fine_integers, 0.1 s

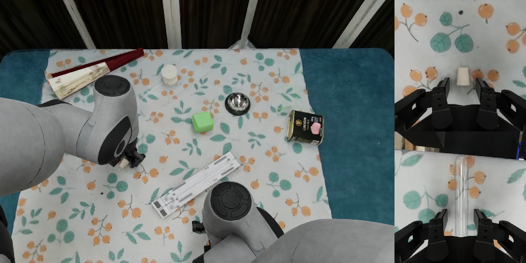R 267 -80 21, -8 -1 -100, -11 99 0, 41. L 457 190 22, -18 11 -98, 56 83 -1, 41. Camera 220 -16 825, 38 0 -92, 3 -100 1
26707,-7980,2088,1701,-30530,80,4072,45665,19022,2182,-8643,-28095,-779,4078

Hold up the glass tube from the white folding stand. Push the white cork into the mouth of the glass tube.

26714,-7888,1939,1654,-30498,55,4126,45655,18996,2113,-8569,-28114,-824,4096
